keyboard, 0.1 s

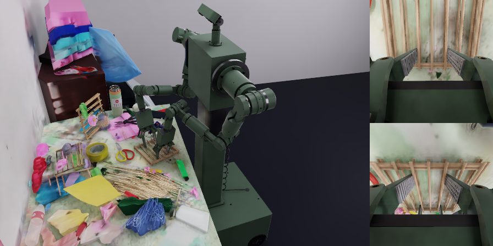R -208 1273 1634, 18 95 -25, 80 0 60, 63. L -132 1269 1533, -16 97 20, 79 1 61, 62. Base. Head 0 52. Camera 1288, 0 56 83, 100 0 0

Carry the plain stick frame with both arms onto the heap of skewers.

R> d1 r7 w1 x12 L> d1 r7 w1 x13
